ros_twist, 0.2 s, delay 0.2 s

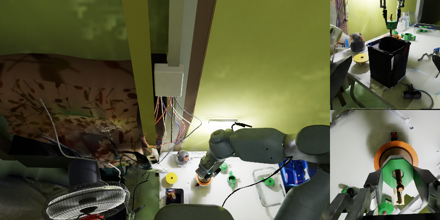R 368 -126 107, -8 7 -99, 69 72 0, 39. L 188 96 128, 67 -74 -9, -74 -67 0, 100. Camera 15 54 1300, 49 1 -87, 2 -100 0

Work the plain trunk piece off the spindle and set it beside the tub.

right_twist: {linear: {x: 0.011, y: -0.012, z: 0.018}, angular: {x: 0.00, y: 0.00, z: 0.00}}
right_gripper: {position: 0.000}
left_twist: {linear: {x: 0.000, y: 0.000, z: 0.000}, angular: {x: 0.00, y: 0.00, z: 0.00}}
left_gripper: {position: 0.101}
